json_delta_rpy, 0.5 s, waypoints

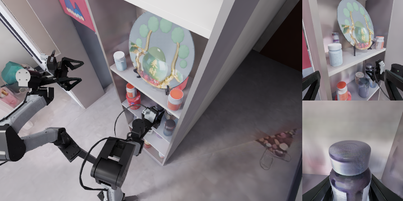R 458 -83 209, 100 8 -6, 8 -100 1, 51. L 275 234 440, 76 -63 13, -64 -77 0, 98. Camera 138 -305 921, 40 35 -85, 66 -75 0

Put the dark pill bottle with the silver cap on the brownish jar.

{"right": {"position": {"x": -0.8, "y": -67.0, "z": 16.3}, "rotation": {"roll": 0.3, "pitch": 0.2, "yaw": -15.1}, "grip": 0.38}}
